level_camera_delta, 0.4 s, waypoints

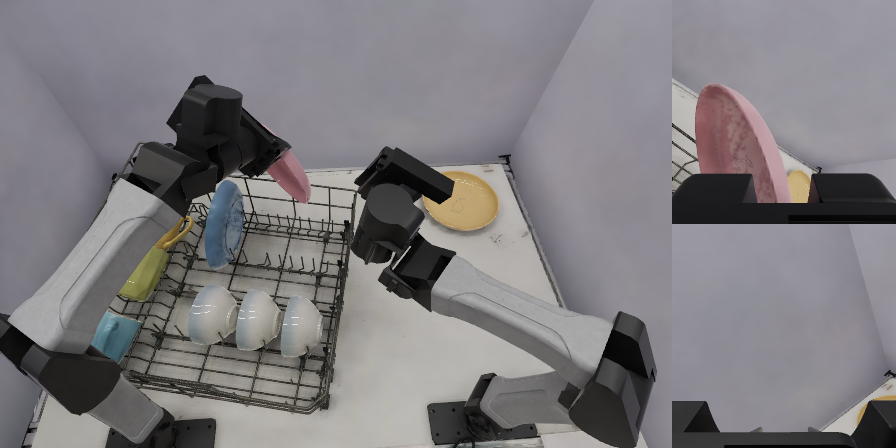R 89 489 463, 32 -5 95, 87 42 -27, 39. L -91 484 495, 26 46 85, 66 -73 19, 8. Camera 844, 0 82 57, 100 0 0

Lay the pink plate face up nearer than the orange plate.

R456524466496494474499 L493490502502492498492
